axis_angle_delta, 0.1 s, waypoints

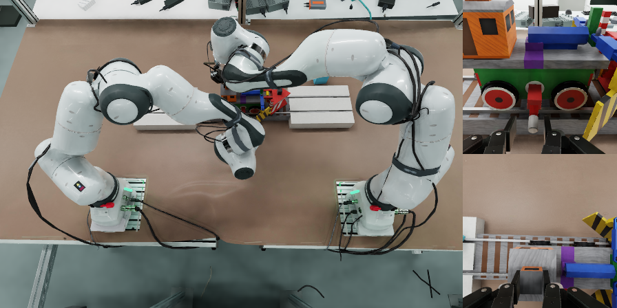R 420 51 218, 15 0 -99, 5 -100 1, 29. L 330 -7 77, 87 1 -50, 1 -100 0, 36. Camera -248 14 1157, 36 2 -93, 1 -100 -2

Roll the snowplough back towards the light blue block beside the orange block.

right position: 0.0 0.0 0.0; rotation: 0.25 0.19 -0.95 0.1; gripper: 2.9
left position: 1.0 -0.2 -1.1; rotation: 0.22 0.96 0.17 0.4; gripper: 3.6
